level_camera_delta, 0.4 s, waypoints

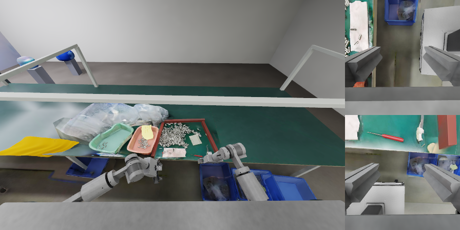R 248 863 381, 0 96 30, 100 0 1, 74. L -85 848 306, 31 93 17, 3 17 -99, 74. Base. Camera 966, 0 70 72, 100 1 0

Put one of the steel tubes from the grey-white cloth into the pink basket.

R500500500 L500500500500500500500 B519495498
